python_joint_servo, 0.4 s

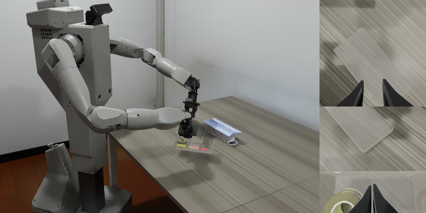R joints -46 -22 61 70 -7 -24 59, 626 73 96, -3 63 -78, 100 5 0, 2. L joints 47 60 -66 -89 17 18 62, 567 274 132, 1 -48 -88, -100 -6 2, 25. Camera 1060 -1587 901, -33 88 -34, 94 35 0
right.servo_j([-0.794, -0.386, 1.072, 1.229, -0.117, -0.411, 1.031])
right.gripper.move(0.002)
left.servo_j([0.823, 1.048, -1.154, -1.550, 0.296, 0.320, 1.084])
left.gripper.move(0.025)

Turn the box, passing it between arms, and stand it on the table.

right.servo_j([-0.780, -0.349, 1.006, 1.161, -0.146, -0.496, 0.924])
right.gripper.move(0.000)
left.servo_j([0.770, 1.073, -1.129, -1.573, 0.354, 0.473, 0.960])
left.gripper.move(0.026)
